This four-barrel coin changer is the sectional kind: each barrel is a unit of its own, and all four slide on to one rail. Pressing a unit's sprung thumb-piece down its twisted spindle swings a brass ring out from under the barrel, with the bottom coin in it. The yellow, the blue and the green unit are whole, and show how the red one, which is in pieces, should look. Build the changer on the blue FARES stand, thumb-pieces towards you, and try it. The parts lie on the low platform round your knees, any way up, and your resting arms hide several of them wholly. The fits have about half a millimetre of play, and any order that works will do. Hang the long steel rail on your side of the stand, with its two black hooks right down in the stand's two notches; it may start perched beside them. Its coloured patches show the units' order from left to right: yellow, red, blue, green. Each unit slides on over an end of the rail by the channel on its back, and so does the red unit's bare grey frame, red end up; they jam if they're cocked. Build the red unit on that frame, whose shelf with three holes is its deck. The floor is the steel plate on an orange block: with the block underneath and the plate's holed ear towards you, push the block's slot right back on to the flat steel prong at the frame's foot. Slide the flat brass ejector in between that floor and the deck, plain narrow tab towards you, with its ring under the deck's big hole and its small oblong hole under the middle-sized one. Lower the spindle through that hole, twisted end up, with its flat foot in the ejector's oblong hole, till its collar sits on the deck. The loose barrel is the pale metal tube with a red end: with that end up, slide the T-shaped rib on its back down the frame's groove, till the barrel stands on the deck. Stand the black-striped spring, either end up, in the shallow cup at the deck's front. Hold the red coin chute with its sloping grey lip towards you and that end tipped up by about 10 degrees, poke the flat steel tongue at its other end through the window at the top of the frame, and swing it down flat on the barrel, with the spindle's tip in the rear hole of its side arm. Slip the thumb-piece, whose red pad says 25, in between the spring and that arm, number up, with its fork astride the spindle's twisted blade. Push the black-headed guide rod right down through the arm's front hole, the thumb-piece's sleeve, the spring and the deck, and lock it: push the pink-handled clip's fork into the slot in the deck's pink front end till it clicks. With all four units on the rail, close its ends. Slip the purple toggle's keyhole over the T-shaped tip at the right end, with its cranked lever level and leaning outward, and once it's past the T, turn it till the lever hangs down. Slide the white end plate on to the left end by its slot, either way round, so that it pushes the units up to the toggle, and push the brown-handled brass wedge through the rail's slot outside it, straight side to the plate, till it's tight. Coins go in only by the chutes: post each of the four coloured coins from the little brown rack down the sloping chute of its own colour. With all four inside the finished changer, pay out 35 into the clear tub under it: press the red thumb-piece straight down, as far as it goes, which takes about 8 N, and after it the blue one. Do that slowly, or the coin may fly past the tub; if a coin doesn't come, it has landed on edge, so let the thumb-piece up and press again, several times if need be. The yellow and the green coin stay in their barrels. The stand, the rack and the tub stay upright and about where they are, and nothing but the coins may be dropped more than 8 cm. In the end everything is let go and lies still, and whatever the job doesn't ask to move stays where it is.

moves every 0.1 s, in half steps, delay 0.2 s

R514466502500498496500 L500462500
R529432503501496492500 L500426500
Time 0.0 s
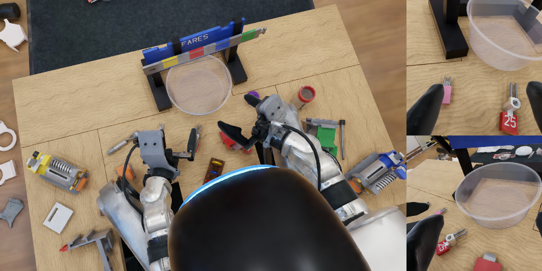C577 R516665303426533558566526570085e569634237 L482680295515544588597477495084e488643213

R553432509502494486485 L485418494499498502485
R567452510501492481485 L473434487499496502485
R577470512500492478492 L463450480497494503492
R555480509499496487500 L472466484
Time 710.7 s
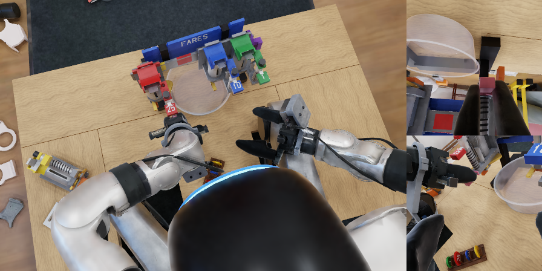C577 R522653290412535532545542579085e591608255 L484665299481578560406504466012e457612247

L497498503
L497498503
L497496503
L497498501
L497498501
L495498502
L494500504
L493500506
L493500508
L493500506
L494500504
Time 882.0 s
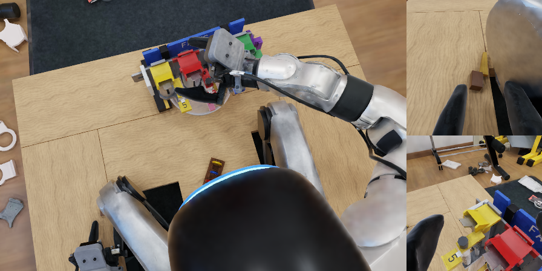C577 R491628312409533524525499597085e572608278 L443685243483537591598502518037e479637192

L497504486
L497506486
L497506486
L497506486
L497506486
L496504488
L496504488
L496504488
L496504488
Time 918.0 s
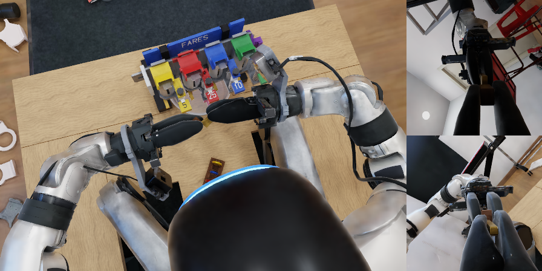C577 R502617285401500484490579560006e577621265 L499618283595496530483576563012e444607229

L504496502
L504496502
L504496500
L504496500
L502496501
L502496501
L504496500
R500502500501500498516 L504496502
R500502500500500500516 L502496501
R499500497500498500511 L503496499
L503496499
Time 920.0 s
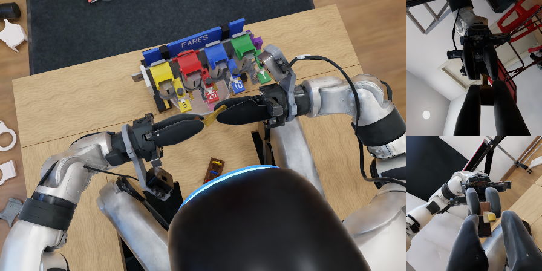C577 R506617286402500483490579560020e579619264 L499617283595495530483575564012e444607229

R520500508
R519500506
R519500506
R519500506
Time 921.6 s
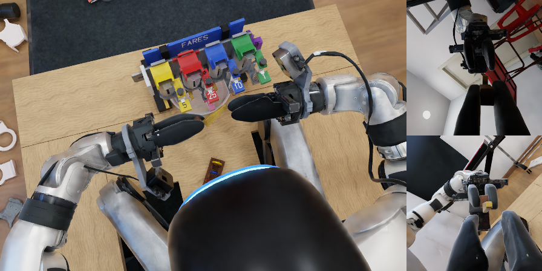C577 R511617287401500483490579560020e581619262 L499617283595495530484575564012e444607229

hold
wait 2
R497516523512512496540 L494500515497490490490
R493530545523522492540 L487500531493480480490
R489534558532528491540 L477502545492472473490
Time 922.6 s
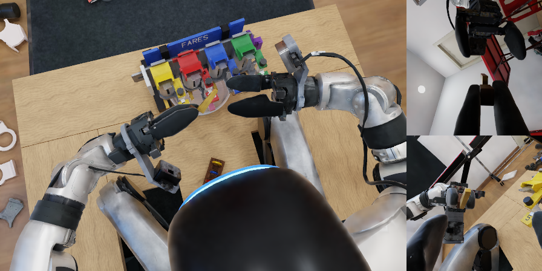C577 R510624299401510504510563577084e579621261 L495619291584480550488583555012e446613228

R494518541542518491500 L455518542490466477490
R495512534544514492500 L453524537488466478490
R492510529546512493500 L451528534487466479490
R492504520545508495500 L449532531484466481490
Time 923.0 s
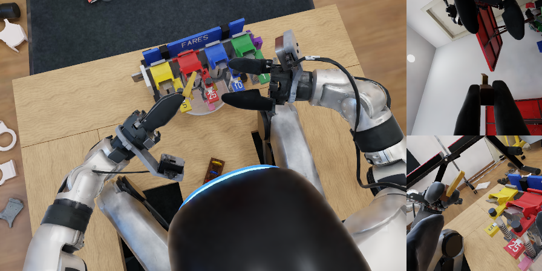C577 R510627306402513517521544587085e578623261 L489622297571473565490587548012e448616227

R492504514545506495500 L447536528484466481490
R489500506547502496500 L447542524484466481490
R487496501547500496500 L447546519483466482490
R483496493547498496500 L446552515481466484490
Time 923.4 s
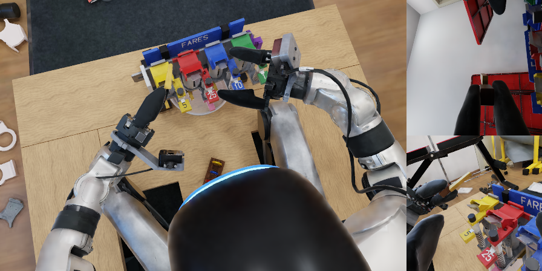C577 R509628309403510524526519595085e577625259 L480629302552472580493593537012e450621225

R483496489547496496500 L450556512480466485490
R480496481547494496500 L458564507477468486490
R478494474547490496500 L462570502475470488490
R479498472545490497500 L484578498471476492490
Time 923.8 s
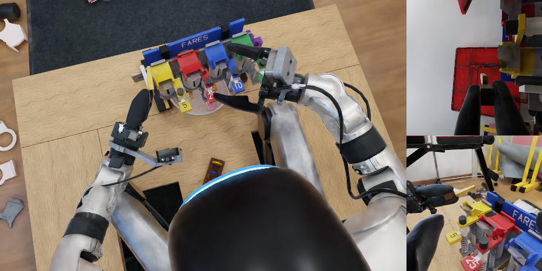C577 R507627309404506526525492596085e575626258 L472638304531478592497597524012e452625223

R478502474541490495500 L502582494467482495490
R483506478530494495500 L511564494475490498490
R482508475533492494500 L513534495487496499490
R480510470537490494500 L510514496
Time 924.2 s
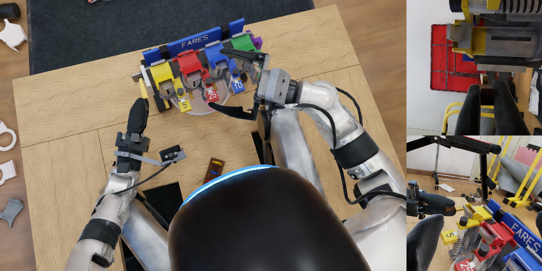C577 R505628305403504523520466592085e574628256 L469652303517494598499600506012e455628221

R478518474542492491500 L510506496
R480524479543496490500 L510504496
R485530485544498488500 L512506496
R489534491545500486500 L510506496
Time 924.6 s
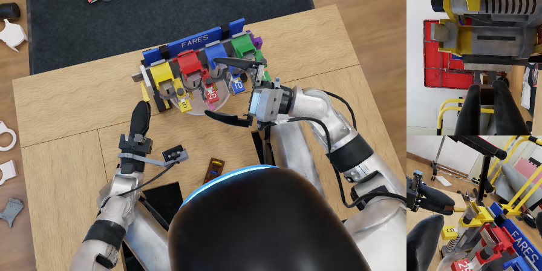C577 R502631303403506522515443581085e573629255 L469652303515494599499600506012e456629221

R491534490542498487500 L510506496
R491528485539494490500 L510506496
R490518483530492495500 L510504497
R490514481523492496500 L510506496
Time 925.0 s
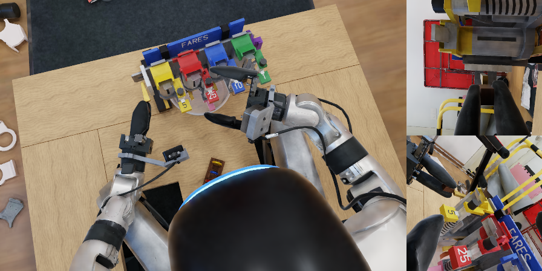C577 R502637302403509524509424565085e572629255 L469652303515494599499600506012e456629221

R493510480518490499500 L510506496
R493510480518490499500 L510506497
R494510478518490499500 L510506497
R493510480518490499500 L510506496
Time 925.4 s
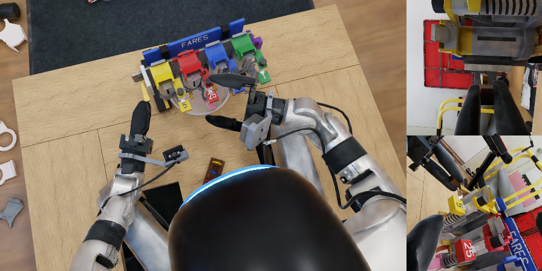C577 R503640300403509521505417556085e572630255 L469652303515494599499600506012e456629221

R493506484511492500500 L510504496
R494502489504494500500 L510504496
R493496491 L510504496
R492494493 L510504497
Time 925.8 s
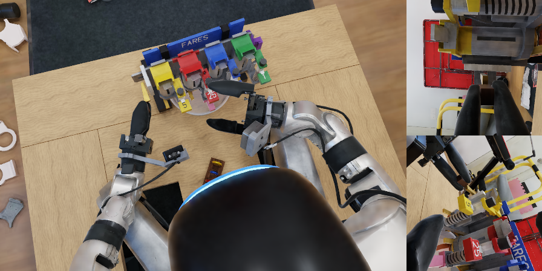C577 R503641299402509519502414551085e572630256 L469652303515494599499600506012e456629221

R492494493 L510504497
R492494493 L510506497
R492494493 L510506497
R492494493 L510504497
R492494493 L510504497
R492494493 L510504496
R492494493 L510504497
R492494493 L510504497
R494496493 L510504496
R495496496 L510504496
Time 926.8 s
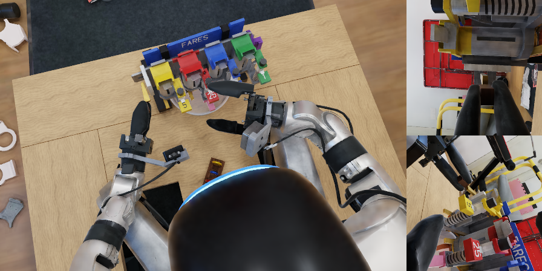C577 R502641299402509519502414551085e572629256 L469653303515494599499600506012e456629221

R497496497 L510504497
R499496497 L510504497
L510504497
L510504497
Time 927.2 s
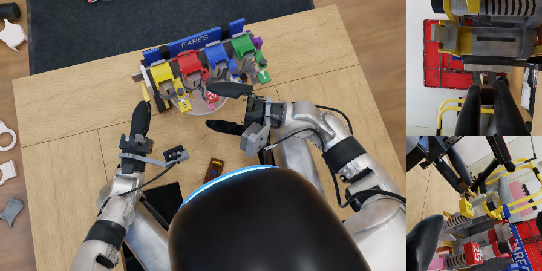C577 R502641298402509518502414550085e572629256 L469653303515494599499600506012e456629221

L508504497
L510504496
L510504497
L510504497
L510504497
L510504497
L510504496
L510504497
L508504497
L508504497
L508502497
L507502499
L505502498
L505502498
L505502498
L502504501497504501490
L498504506
L496504509
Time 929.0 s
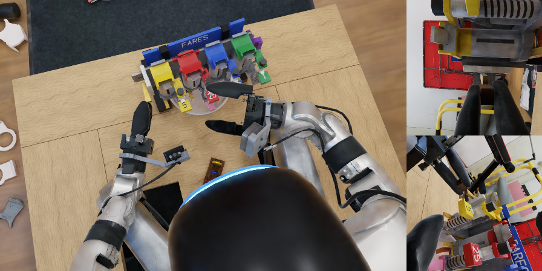C577 R502641298402508518502414551085e572629256 L470653303516495599500600505012e456629221

L494506508497504501490
L496506509497506501490
L496504509
L500502504
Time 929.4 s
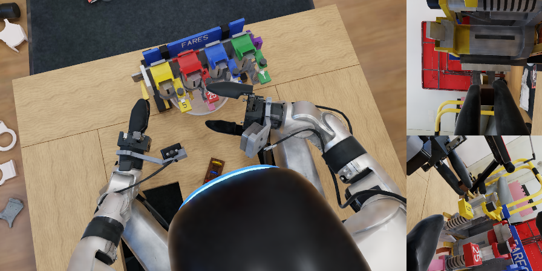C577 R502641298402508518502414551085e572629256 L468653305518496598499600504012e456629223

L504502502
L504502500
L504502500
L504500500
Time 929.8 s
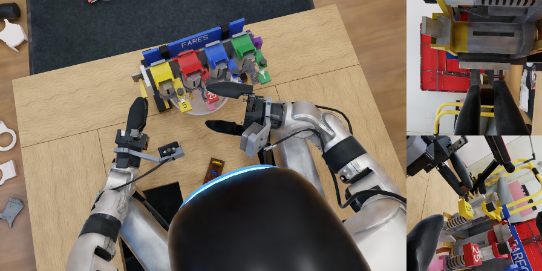C577 R502641298402508518502414551085e572629256 L468653306518497598499600504012e455628224

L504500500
L506500500
L506500500
L504500500
L504500500
L504500500
L504500500
L504500500
L504500500
L504500500
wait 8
L500498500
hold
hold
hold
hold
hold
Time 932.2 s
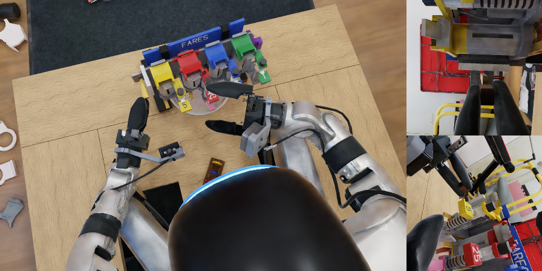C577 R502641298402508518502414551085e572629256 L468653306519496598499600504012e455628224

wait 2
L499500502
L498500506501498503490
L497500507
L497502507
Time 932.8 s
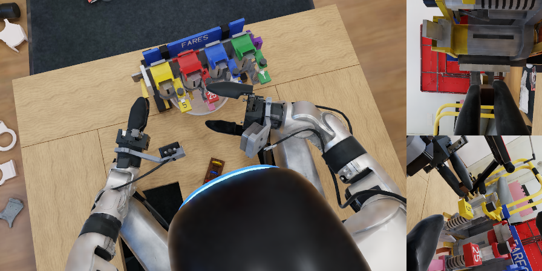C577 R502641298402508518502414551085e572629256 L468653306519496598499600504012e456628224

L497502507
L497502507
L497500507
L497500507
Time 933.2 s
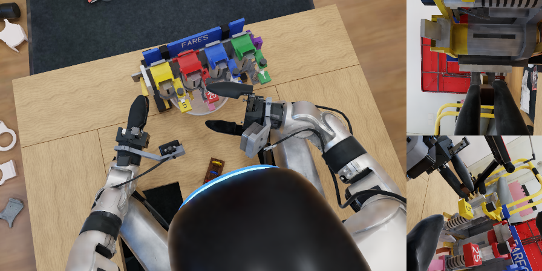C577 R502641298402508518502414551085e572629256 L468653307518497598498600504012e456628225

L499500508
L499500508
L500500504
hold
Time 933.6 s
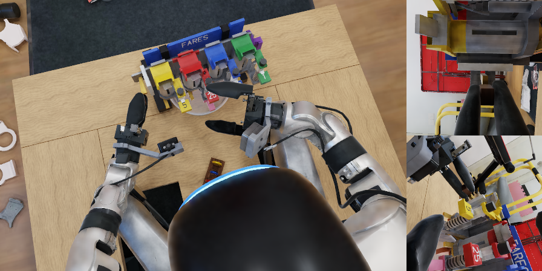C577 R502641298402508518502414551085e572629256 L467653308518497598498600504012e456628226

hold
hold
L500500506
L500500511
L497500512
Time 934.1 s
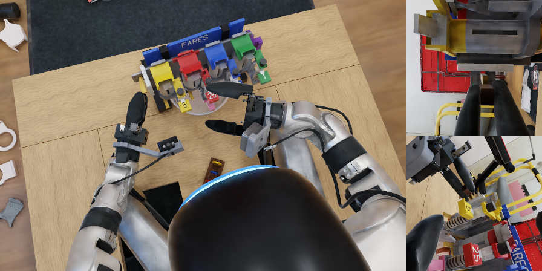C577 R502641298402508518502414551085e572629256 L467653309518497598498600504012e456628227

L497500512
L497500512
L497498514
L495500513
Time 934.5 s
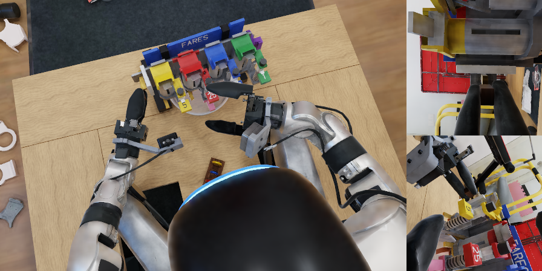C577 R502641298402508518502414551085e572629256 L467653311519496598498600504012e457628229

L495500513
L495500513
L495500511
L495500511
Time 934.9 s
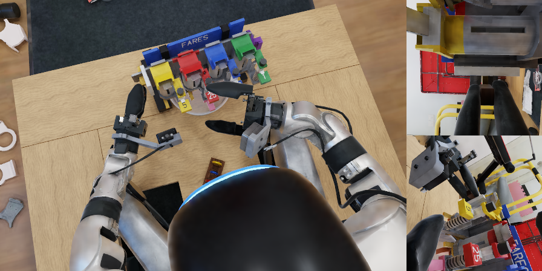C577 R502641298402508518502414551085e572629256 L466653313519496598497600504012e458628232

L495500511
L495500513
L495500513
L495500513
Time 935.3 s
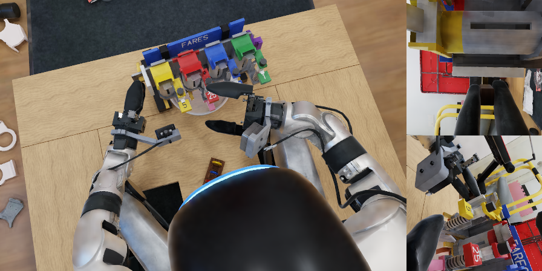C577 R502641298402508518502414551085e572629256 L466653316518496598497600504012e459627234

L495500511
L495500511
L496500516
L500500500500500500490
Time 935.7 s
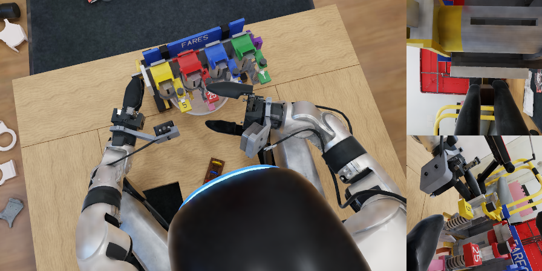C577 R502641298402508518502414551085e572629256 L465653317519495598499600505012e460627236

L500500500
hold
hold
hold
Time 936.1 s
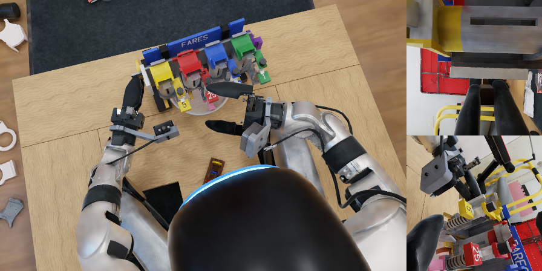C577 R502641298402508518502414551085e572629256 L465653317519495598498600505012e461627237

L502502501
L503504499499502497490
L505506498
L506508496
L505508498
L505508498
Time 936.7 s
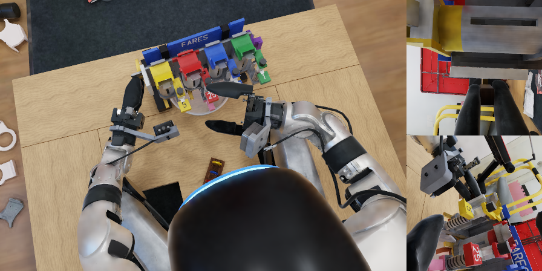C577 R502641298402508518502414551085e572629256 L465653317519495598499600506012e461627237

L505508498
L505508498
L505506498
L505508498
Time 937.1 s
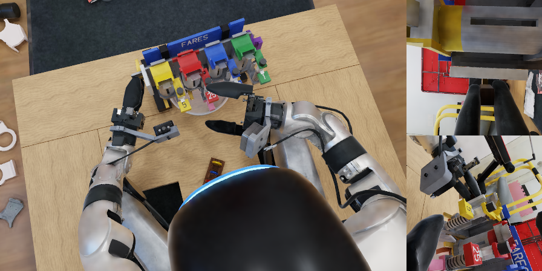C577 R502641298402508518502414551085e572629256 L465653317519494598499600506012e461627237

L505508498
L505508498
L505508498
L505508498
L505508498
L505508498
L505508498
L505508498
L505508498
L506506496
L507506494
L507506492
L507506492
L507506494
L506506496
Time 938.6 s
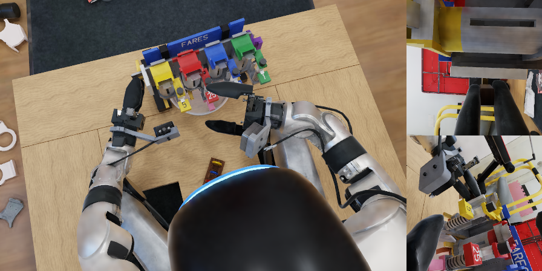C577 R502641298402508518502414551085e572629256 L465653316519494598499600506012e461627237

L506506496
L506506496
L506506496
L505506498
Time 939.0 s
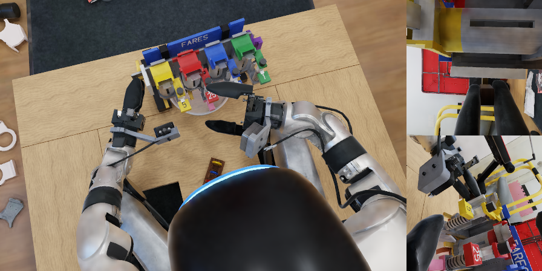C577 R502641298402508518502414551085e572629256 L466653316519495598498600506012e460627236

L505506498
L505506498
L503504499498502499514
L502502501498502499507
L502502496
L499500493
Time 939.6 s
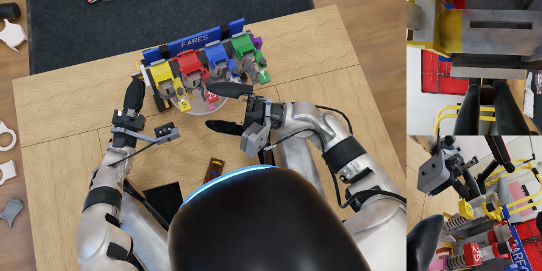C577 R502641298402508518502414551085e572629256 L467654316521495598500600505019e460627236

L500498489
L500498489
L498496495
L496496498
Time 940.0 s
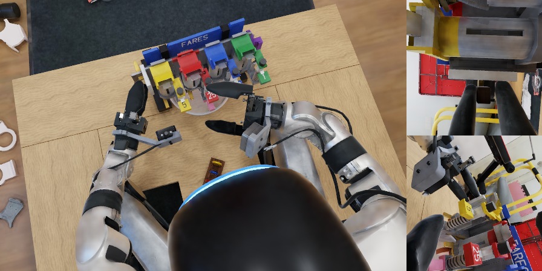C577 R502641298402508518502414551085e572629256 L467654314521496598499600504019e460628234

L496496500502498501481
L494498500502498501481
L494502500500498500489
L494502500499498502489
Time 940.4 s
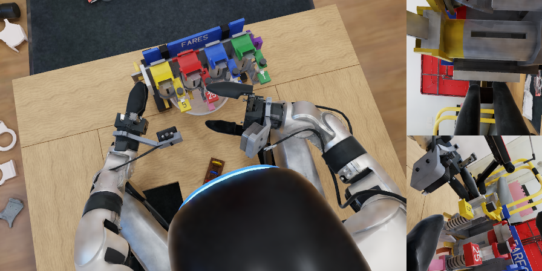C577 R502641298402508518502414551085e572629256 L467653314521495598500600506012e459628234

L494502500499498502489
L494502500
L494502500
L494502500
L494502500
L494502500
L496502500
L496502498
L496502500
L496502500
L496502498
L496502498
L496502500
L496502498
L496502498
L496502500
L496502498
L496502498
L496502500
L496502498
L496502498
L496502500
L496502498
L496502498
L496502500
L496502498
L496502498497506501490
L496500500497514503490
L496500498496522505490
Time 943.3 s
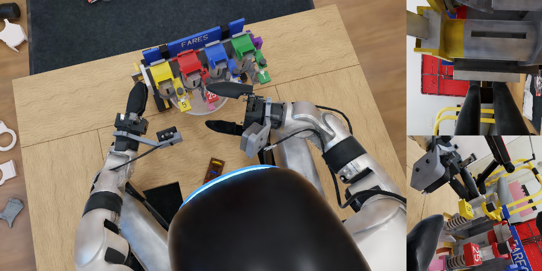C577 R502641298402508518502414551085e572629256 L467653314523495597500600505012e460627236

L496502498497524503490
L497502497497514501490
L496504494498506499490
L502500496
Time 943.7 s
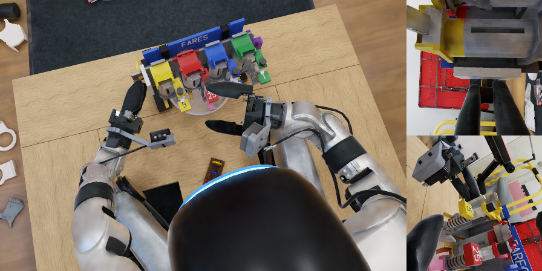C577 R502641298402508518502414551085e572629256 L467653314534497594498600504012e461625240

hold
hold
hold
L499500502
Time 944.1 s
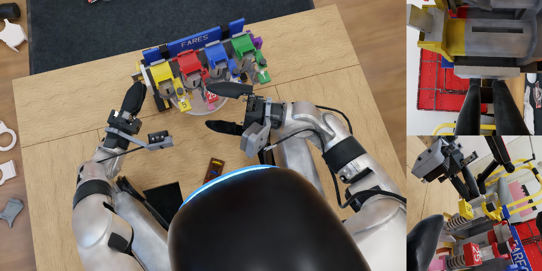C577 R502641298402508518502414551085e572629256 L467653314534497594499600504012e461624241

L500500504
L500500506
L497500507e524494527
L498500504e518494520
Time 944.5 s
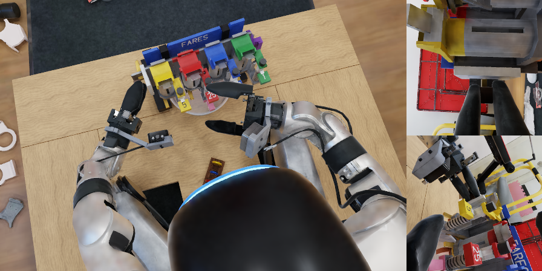C577 R502641298402508518502414551085e572629256 L467653315534497594499600504012e462624242

hold
hold
hold
hold
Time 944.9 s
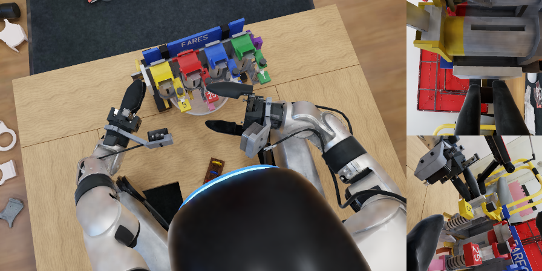C577 R502641298402508518502414551085e572629256 L467653315534497594498600504012e464624244

L502500501500500500514
L500500500500500500505
hold
hold
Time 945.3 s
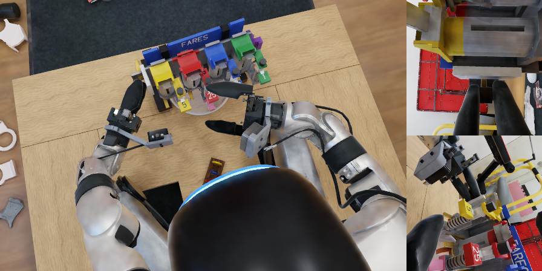C577 R502641298402508518502414551085e572629256 L467653315534497594498600503019e464624244

hold
hold
hold
L497498501502492501500
L497498501502486501500
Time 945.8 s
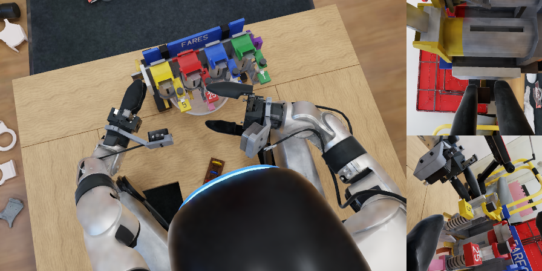C577 R502641298402508518502414551085e572629256 L467654315534498594498600503017e462624242

L503492503503480499500
L506492507501480498500
L504492506502480496500
L500492504503478497500
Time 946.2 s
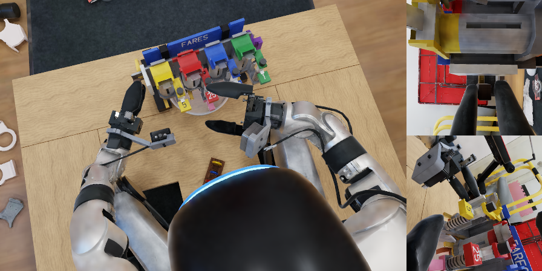C577 R502641298402508518502414551085e572629256 L467654315524498597497600503017e459626236

L497492503503484499500
L497492503502492501500
L497494503502498501483
L497496501503498499483
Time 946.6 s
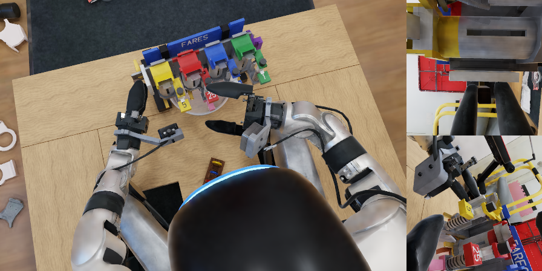C577 R502641298402508518502414551085e572629256 L467653315516497599498600503014e459627234

L497500501500500500489
L497498501500500500489
L497500501500498500489
hold
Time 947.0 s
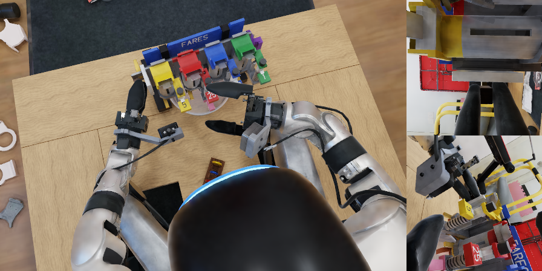C577 R502641298402508518502414551085e572629256 L467653315516497599498600504012e459627234

hold
hold
hold
hold
